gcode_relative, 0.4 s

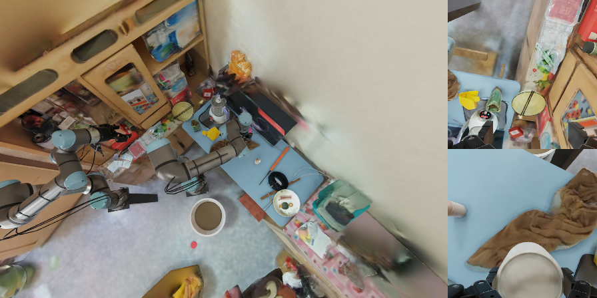R 262 -720 245, 1 -2 -100, 50 87 -1, 73. L 336 -24 499, 38 -39 -84, 71 70 0, 87. Camera -124 -517 1425, 26 -5 -96, -19 -98 0

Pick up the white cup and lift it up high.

T1 G91 G1 X41.1 Y106.1 Z20.1 A0.5 B0.4 C0.0 S32.2
T2 G91 G1 X1.1 Y-4.9 Z-14.3 A-2.0 B-2.5 C1.5 S87.6
